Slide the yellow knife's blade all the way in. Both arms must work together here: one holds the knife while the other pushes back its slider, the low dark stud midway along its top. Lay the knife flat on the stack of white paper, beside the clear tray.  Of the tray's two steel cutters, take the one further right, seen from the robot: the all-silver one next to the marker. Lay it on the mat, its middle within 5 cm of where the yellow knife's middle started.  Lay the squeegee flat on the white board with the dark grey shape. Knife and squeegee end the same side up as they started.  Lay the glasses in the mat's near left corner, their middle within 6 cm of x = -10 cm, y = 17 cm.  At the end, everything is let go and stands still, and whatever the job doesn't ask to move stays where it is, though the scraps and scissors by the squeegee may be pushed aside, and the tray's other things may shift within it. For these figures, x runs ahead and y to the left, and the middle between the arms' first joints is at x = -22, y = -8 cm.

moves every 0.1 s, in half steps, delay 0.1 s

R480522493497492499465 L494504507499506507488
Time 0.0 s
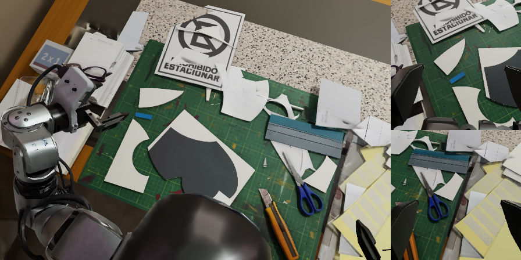C573 R581636248503561579600505492082e557629189 L457635309561558554568497426082e427634255

R460544487495484498465 L490508513498512516488
R445554484493478494479 L488510518497518523493
R462532492497480493500 L492508512498514516500
R462534492496480491500e466500467 L490510513498514516500e478466501
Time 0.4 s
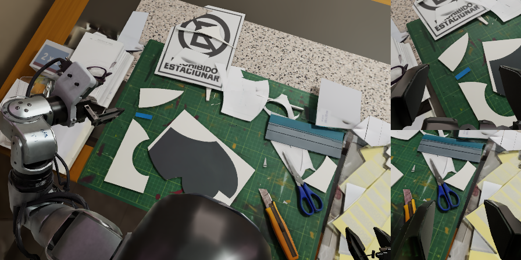C573 R575644245496564577600506500048e551632184 L456637311559564549563501422070e425631256

R456542488496480491500e459498461 L488510514497516519500e477460501
R440554487496476495500 L490508517498520520500
R457532497499480494500 L494502516499514513500
R458534494499480494500 L491506515500512515500
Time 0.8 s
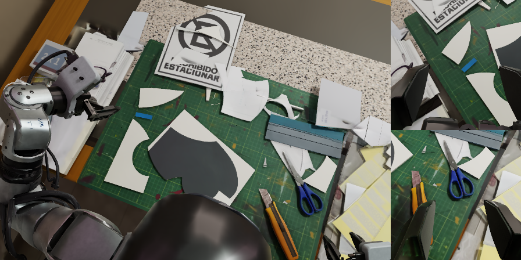C573 R567652242490567574599504510048e544633178 L454639313556571542555506417070e422625257

R456544488495480493500 L487506516499514518500
R445556484493476494500 L485508520499518522500e488454514
R460538493498480494500 L489504515499514518500e489460509
R457540492498480494500 L493504514500514515500
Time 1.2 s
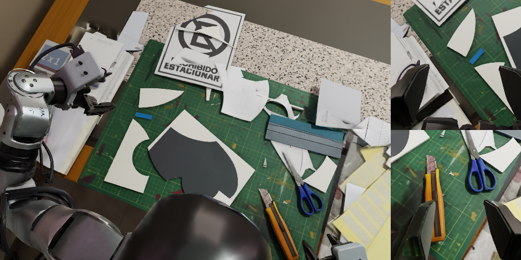C573 R559660240483569570598502522047e538632174 L452641316550579536547510412070e421621259

R453546487496480495500 L493504518500514515500
R442558481493476494500 L486504523500518520500
R457540490496482495500 L490502517500512515500
R475518498499490498500 L485506520498516520500
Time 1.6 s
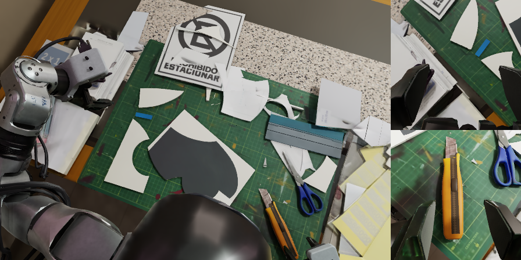C573 R552668237477572566595500532047e533631172 L450642318546584530538513408070e421615262

R490504502 L481508526497522529500e508446525
R494500501 L475512533498528536500e513434531
R496500500 L476518530494528533500
R496498500 L476520530494526531500
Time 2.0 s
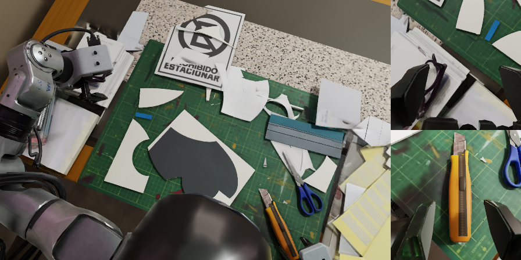C573 R550670237476572565594500535047e532631172 L448644323534591523521517404070e423607267

R496500500 L470526526492526536500
L459534520490526543500
L454536520489526546500
L456524523492524543500
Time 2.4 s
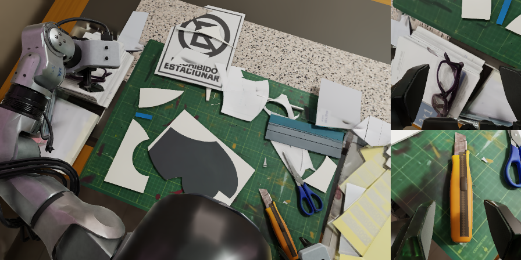C573 R550670237476572565594500535047e532631172 L446647328521596516501516401070e428607274

L461516521496520537500
L466512517496516530500
L479504511497510519500
L483500512500508515500e511486511
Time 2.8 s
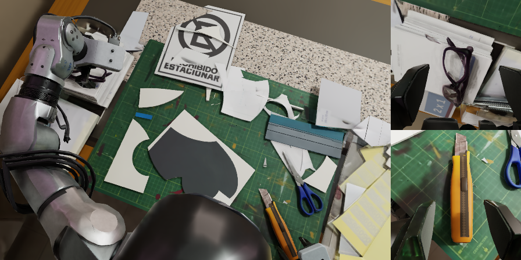C573 R550670237476572565594500535047e532631171 L441651332504599511486512402070e433609279

L485500511501508513500e508484508
Re507494495 L488500512501508513500
Re507492495 L489504509498508512500
L492502512498510512500
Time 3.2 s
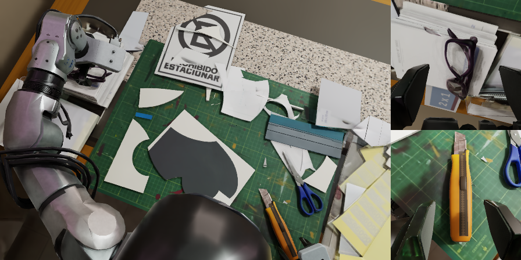C573 R550670237477573565594499535047e532630171 L439652333496599510480509402070e436608281

L488498514501508513500
L489496509501506508500
L492494506
L498494505
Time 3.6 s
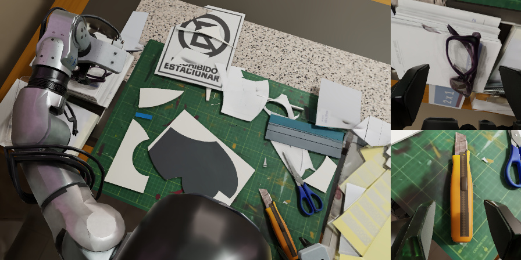C573 R550670237476572565594500535047e532630171 L438653334491599509475507403070e438608282

L502492506
L502492506
L501492506
L501494506
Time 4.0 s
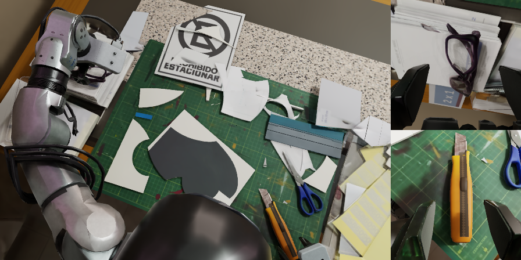C573 R550670237476572565594500535047e533630171 L438653334491599509475507403070e438608282

L502496504
hold
hold
L496520502
L493540503500498500500
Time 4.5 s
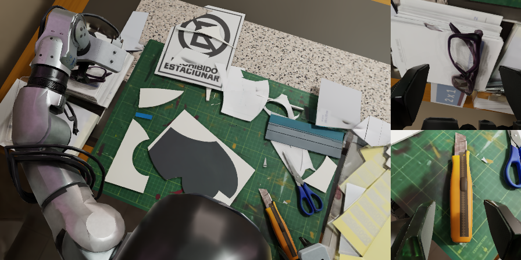C573 R550670237476572565594500535047e533630171 L438652335491599510475508404070e438608282

L490548502
L490544502
L489536500
L491532499499498503500
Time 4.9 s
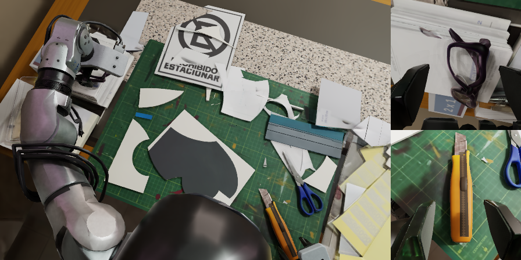C573 R550670237476572565594500535047e533630171 L437659336492599511475509403070e440611283

L490522498
L493516499
L495510498498498501460
L497506497498500501460
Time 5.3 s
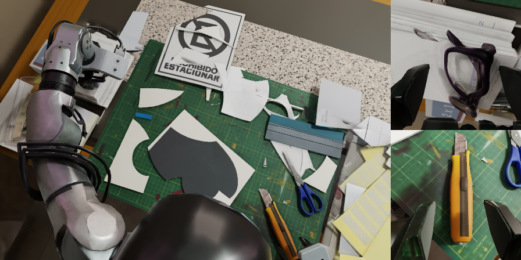C573 R550670237476572565594500535047e533630171 L436663336491599511476508403062e441612283

L497502499500500500460
L497502499500500500461
L497502497500500500461
L497502497500500500461
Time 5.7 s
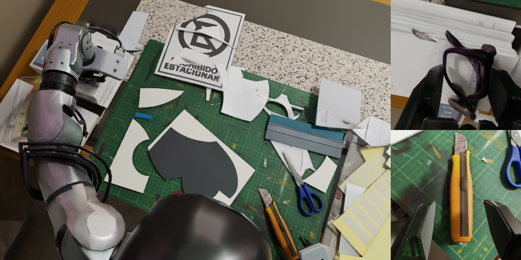C573 R550670237476572565594500535047e533630171 L436663336491599511477508403039e441612283

L499488494
L502476490
L508466488
L512464488
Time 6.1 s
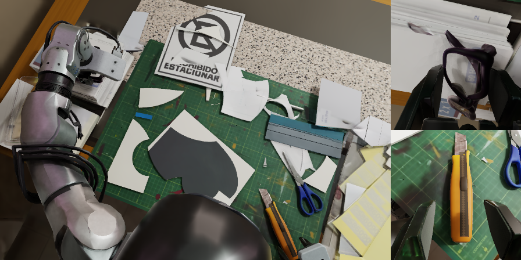C573 R550670237476572565594500535047e533630171 L435661335489599510476508403039e439611282

L512476493
L512488497
L506494499
L504496500
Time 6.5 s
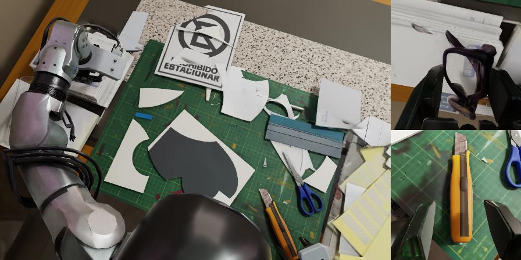C573 R550670237476572565594500535047e533630171 L436658333490599510476508403039e436610281

L503496501
hold
hold
hold
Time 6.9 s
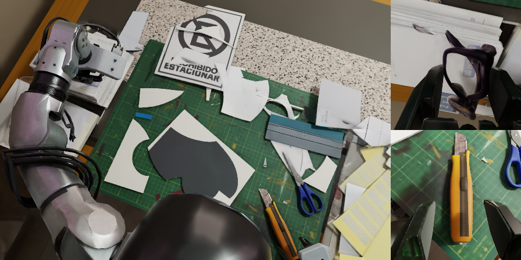C573 R550670237476572565594500535047e533630171 L437657333491599511476508403039e436610281

hold
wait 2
L508502473500506500490
L517506443500514500490
L530504439502518499490
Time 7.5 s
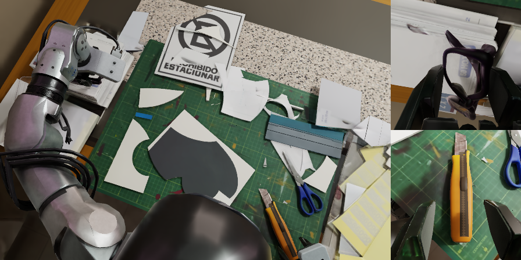C573 R550670237476572565594500535047e533630171 L435658330489599509475507403039e434609279

L548502440502520495490
L547504436502520495490
L537506439500516496490
L540510437501518493490
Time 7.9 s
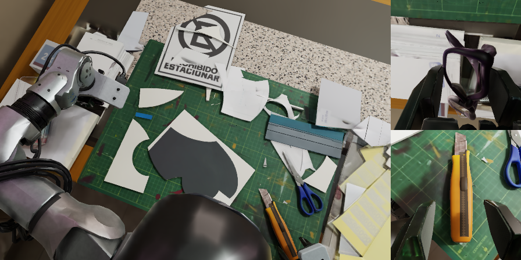C573 R550670237476572565594500535047e533630171 L440659318489599511465506407039e426601271

L536514432502518495490
L529518431498516496490
L532524428498516496490
L527528425499516498490
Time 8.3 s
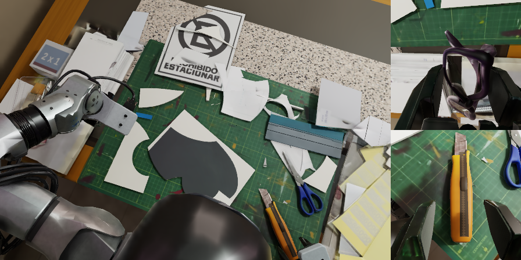C573 R550670237476572565594500535047e533630171 L446660307493599513455508411039e426591267

L524528424497516499490
L522532425497516499490
L522534423498514501490
L518534425498514501490
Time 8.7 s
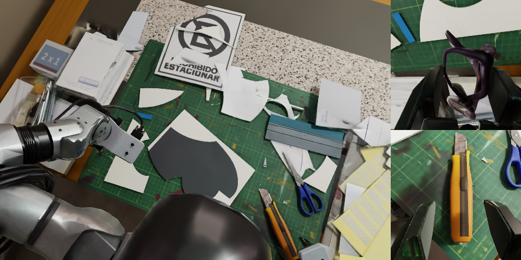C573 R550670237476572565594500535047e533630171 L450664294495599513447509416039e427588265

L518534431501516502490
L520538430501518502490
L514528452503512501490
L511524476502510499490
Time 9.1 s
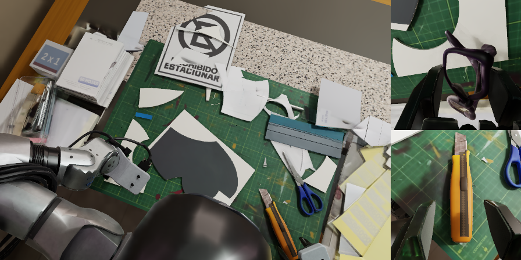C573 R550670237476572565594500535047e533630171 L453671280495599510440505420039e426593267

L511512495504508498490
L509508496504506498490
L501498497505502502490e480530478
L509512481504504500490e455600435
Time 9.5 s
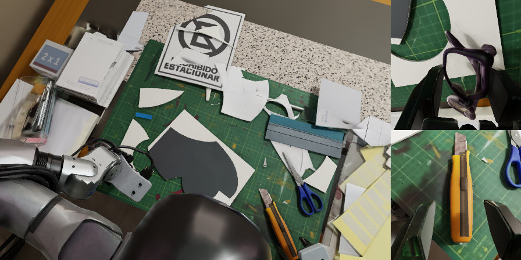C573 R550670237476572565594500535047e533630171 L454674277495599510437504422039e424599266

L520508507515504496490
L527504543528510494490
L492514506505506507490
L494516492
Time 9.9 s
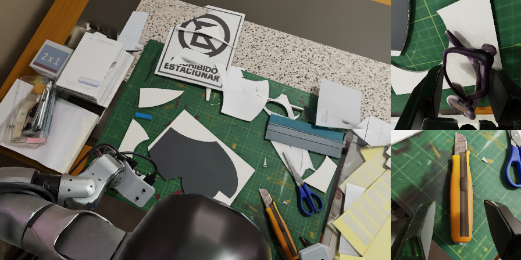C573 R550670237476572565594500535047e533630171 L456676277497599514436509423039e419611259

L496510491498502501526
L501506491500502500526
L501504491497500499522
L501504491
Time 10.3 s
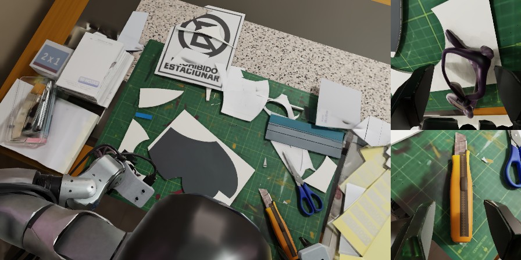C573 R550670237476572565594500535047e533630171 L455677277496599514436508424062e419612259

L501504491
L501504493
L500502496
L503484492489500496500
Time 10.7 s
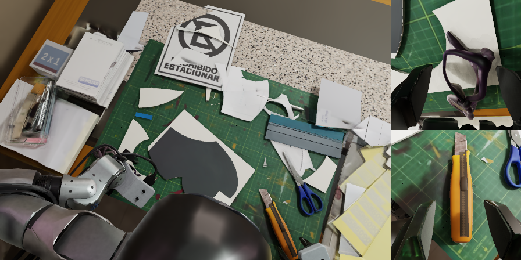C573 R550670237476572565594500535047e533630171 L456677277496599514436508424064e419612259

L508466488481500491500e493464494
L523450492476500484500e492468486
L538444508478500479500
L546446522478496475500
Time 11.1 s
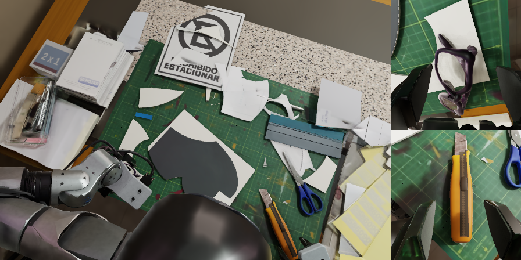C573 R550670237476572565594500535047e533630171 L456672274500600501437501423064e418608257

L544454522476492473500
L539466520479492476500
L527478512484494483500
L517486508488494488500
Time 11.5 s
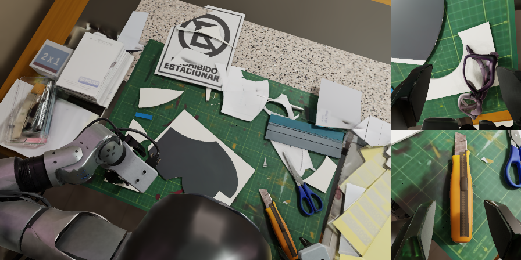C573 R550670237476572565594500535047e533630171 L464665277515598489439500420064e418609258

L514490507492496491500
L512490508494496492500
L512492508494496492500
L509492507493496494500e504488509
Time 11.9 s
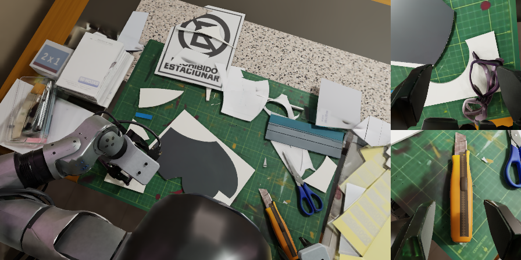C573 R550670237476572565594500535047e533630171 L466663279521597485441500419064e419610259

L509492507493496494500e505486511
L509492507496498495500
L507494506498498494500
L504496505
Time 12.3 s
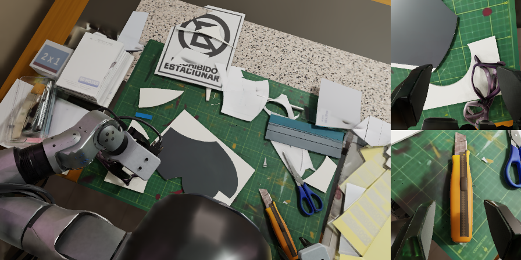C573 R550670237476572565594500535047e533630171 L468662279524595482442499418064e419609260

L502498504
L502496504
L502496504
L502496504
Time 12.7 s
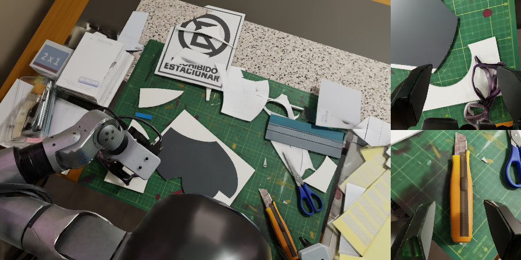C573 R550670237476572565594500535047e533630171 L468662279524595481442499418064e419609260

L502498504
hold
hold
hold
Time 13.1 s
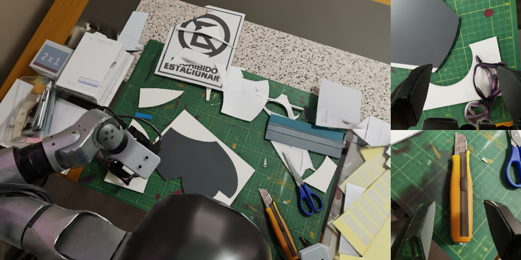C573 R550670237476572565594500535047e532630171 L468662280525595482443499418064e419609260

hold
R503518497
R506536493
R507544491
R506540493
R505532496
